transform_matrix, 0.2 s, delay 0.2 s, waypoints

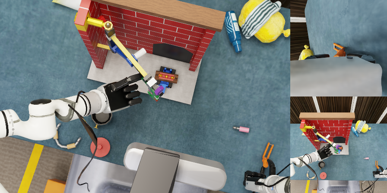R 285 -412 34, 83 -19 -52, -51 11 -85, 37, tips -13 71 129, -12 130 135, -17 90 80, -35 89 75, -54 94 72. L 433 40 323, 75 -58 31, 24 -18 -95, 17, tips 20 75 128, 23 116 134, 24 86 78, 40 87 71, 58 93 65. Camera 195 -17 1360, 17 4 -98, 21 -98 0
right matrix: -0.218 -0.508 0.834 0.285 -0.976 0.108 -0.189 -0.412 0.006 -0.855 -0.519 0.034; gripper: 0.037; thumb: -0.013 0.071 0.129; index: -0.012 0.130 0.135; middle: -0.017 0.090 0.080; ring: -0.035 0.089 0.075; little: -0.054 0.094 0.072
left matrix: -0.611 0.245 0.753 0.433 -0.792 -0.184 -0.582 0.040 -0.004 -0.952 0.307 0.323; gripper: 0.017; thumb: 0.020 0.075 0.128; index: 0.023 0.116 0.134; middle: 0.024 0.086 0.078; ring: 0.040 0.087 0.071; little: 0.058 0.093 0.065

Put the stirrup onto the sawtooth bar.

right matrix: -0.225 -0.512 0.829 0.287 -0.974 0.122 -0.189 -0.412 -0.004 -0.850 -0.526 0.032; gripper: 0.025; thumb: -0.013 0.075 0.128; index: -0.011 0.126 0.134
left matrix: -0.612 0.245 0.752 0.432 -0.791 -0.185 -0.583 0.039 -0.004 -0.952 0.307 0.323; gripper: 0.000; index: 0.023 0.117 0.134
